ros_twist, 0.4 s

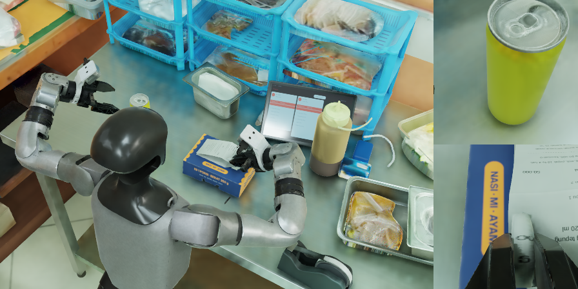R 291 -42 89, -6 83 -56, 100 8 0, 8. L 251 313 146, 66 -56 -50, -64 -77 2, 80. Camera -474 -498 1119, 56 37 -74, 55 -83 0

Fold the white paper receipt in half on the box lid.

right_twist: {linear: {x: -0.003, y: 0.000, z: -0.006}, angular: {x: -0.08, y: 0.00, z: 0.00}}
right_gripper: {position: 0.000}
left_twist: {linear: {x: 0.000, y: 0.000, z: 0.000}, angular: {x: 0.00, y: 0.00, z: 0.00}}
left_gripper: {position: 0.081}
